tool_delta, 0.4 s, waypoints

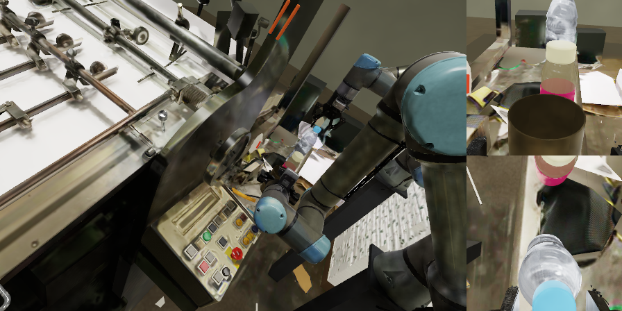R 568 400 870, 0 100 0, -89 0 45, 52. L 392 505 586, 43 34 83, 89 0 -46, 87. Camera 479, 25 60 76, 92 -39 0

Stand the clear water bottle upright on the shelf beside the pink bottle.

R501501451500500500536 L500500500500500500501
